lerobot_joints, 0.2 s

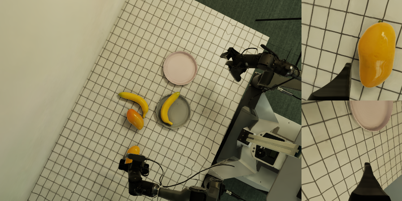R joints 0 51 -40 4 48 -75, 235 -279 189, 55 2 -83, 81 -26 53, 46. L joints 14 109 -84 -19 60 102, 413 359 93, 23 -22 -95, -96 -23 -17, 91. Camera 433 118 1435, 3 -5 -100, -90 -44 0
{"right_j1.pos": -0.1, "right_j2.pos": 50.7, "right_j3.pos": -40.1, "right_j4.pos": 4.1, "right_j5.pos": 48.3, "right_j6.pos": -75.1, "right_grip.pos": 46, "left_j1.pos": 14.2, "left_j2.pos": 108.9, "left_j3.pos": -84.2, "left_j4.pos": -18.8, "left_j5.pos": 60.0, "left_j6.pos": 102.2, "left_grip.pos": 91}

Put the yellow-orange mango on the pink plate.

{"right_j1.pos": -1.5, "right_j2.pos": 48.6, "right_j3.pos": -39.1, "right_j4.pos": 2.4, "right_j5.pos": 48.7, "right_j6.pos": -75.1, "right_grip.pos": 46, "left_j1.pos": 14.2, "left_j2.pos": 108.9, "left_j3.pos": -84.2, "left_j4.pos": -18.8, "left_j5.pos": 60.0, "left_j6.pos": 102.2, "left_grip.pos": 90}
